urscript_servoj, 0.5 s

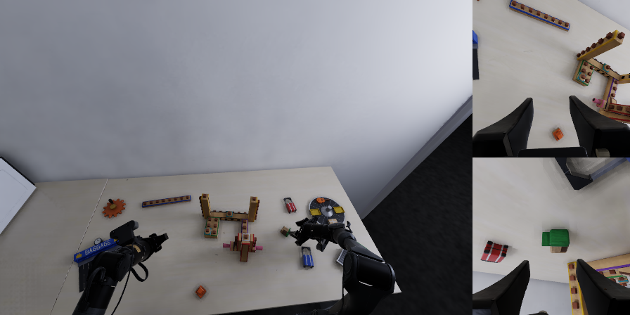R joints -21 103 -48 59 41 66, 355 -305 73, 43 45 -78, -73 69 -1, 56. L joints -9 55 -55 1 64 -36, 226 268 271, 54 -6 -84, 36 -88 29, 46. Camera -40 7 971, 69 -4 -72, -3 -100 2
servoj([-0.3656, 1.7994, -0.8384, 1.0343, 0.7108, 1.1575]) # right
rq_move(111) # right
servoj([-0.1579, 0.9552, -0.9621, 0.0111, 1.1186, -0.6240]) # left
rq_move(139) # left

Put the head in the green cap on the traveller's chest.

servoj([-0.3527, 1.8264, -0.8284, 1.0374, 0.6788, 1.1475]) # right
rq_move(108) # right
